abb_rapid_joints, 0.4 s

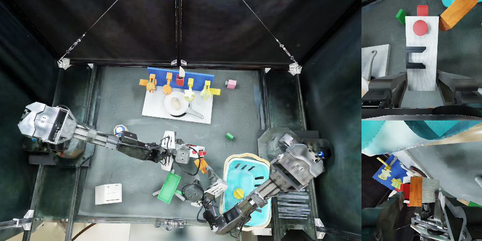R joints 43 24 7 -50 96 93, -116 -110 131, 85 21 -49, -49 67 -56, 53. L joints -10 13 20 42 26 -32, -19 -26 97, 20 -60 -77, -95 9 -31, 40. Camera -192 -20 1043, 30 0 -95, 3 -100 1
T_ROB_R: MoveAbsJ [43.0,24.2,7.1,-49.6,96.3,93.1], vmax, fine, tool0;
T_ROB_R: g_MoveTo 53.2;
T_ROB_L: MoveAbsJ [-9.6,13.5,20.5,41.8,26.3,-32.2], vmax, fine, tool0;
T_ROB_L: g_MoveTo 39.9;

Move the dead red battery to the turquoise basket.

T_ROB_R: MoveAbsJ [46.7,25.4,1.8,-49.7,101.1,88.9], vmax, fine, tool0;
T_ROB_R: g_MoveTo 54.4;
T_ROB_L: g_MoveTo 0.0;
